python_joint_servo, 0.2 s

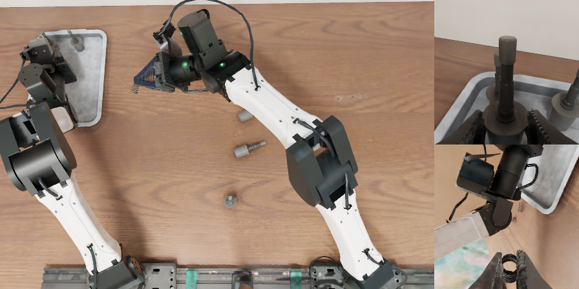R joints 38 138 120 -17 -50 48, 416 223 182, -3 93 -38, 26 -36 -90, 13. L joints 26 138 76 47 10 2, 564 500 61, 93 27 -25, 28 -96 0, 26. Camera 28 39 888, 32 2 -95, 0 -100 -2
right.servo_j([0.656, 2.416, 2.089, -0.289, -0.866, 0.830])
right.gripper.move(0.013)
left.servo_j([0.457, 2.415, 1.332, 0.828, 0.169, 0.033])
left.gripper.move(0.026)

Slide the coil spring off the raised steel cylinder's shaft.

right.servo_j([0.654, 2.418, 2.087, -0.282, -0.857, 0.831])
right.gripper.move(0.000)
left.servo_j([0.446, 2.487, 1.405, 0.832, 0.164, 0.030])
left.gripper.move(0.000)
